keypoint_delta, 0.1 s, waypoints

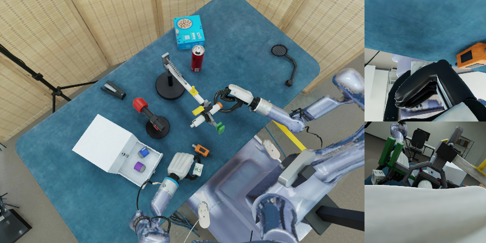R 141 757 295, -81 5 -59, -56 -37 74, 25, tips -22 95 112, -42 114 138, -31 76 72, -48 78 65, -63 79 55. L 65 871 60, 77 60 -20, 25 0 97, 45, tips 12 90 121, 31 125 141, 29 79 84, 44 75 72, 59 76 62. Camera 920, 0 96 30, 100 0 0

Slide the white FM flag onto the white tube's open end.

R500499501486493518515512480t500500501i500499500 L461439520481494562523498649t500500500i500499500m500500500
